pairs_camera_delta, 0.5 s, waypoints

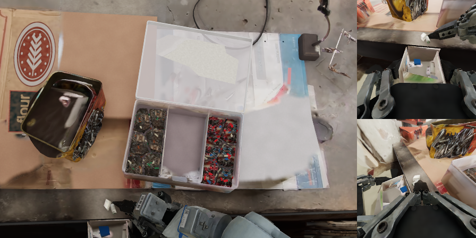R -125 171 822, -82 -11 56, 35 -87 33, 0. L -144 232 832, -25 -60 76, 97 -17 18, 83. Camera 849, 8 -33 -94

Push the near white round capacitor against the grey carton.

R: position x=+0 y=+11 z=-4 rotation rx=+0.4 ry=-1.2 rz=-8.3 | L: position x=+0 y=+0 z=+0 rotation rx=+0.0 ry=+0.0 rz=+0.1 grip=-6
